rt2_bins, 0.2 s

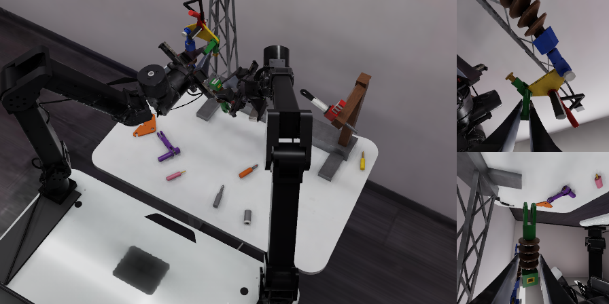R 394 55 207, -6 85 -52, -99 -12 -7, 30. L 382 85 347, 99 -10 10, 1 77 63, 12. Camera -399 -397 1233, 51 27 -82, 48 -88 0

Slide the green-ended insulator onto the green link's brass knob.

0 127 136 152 154 140 138 255 128 128 128 128 128 128 255
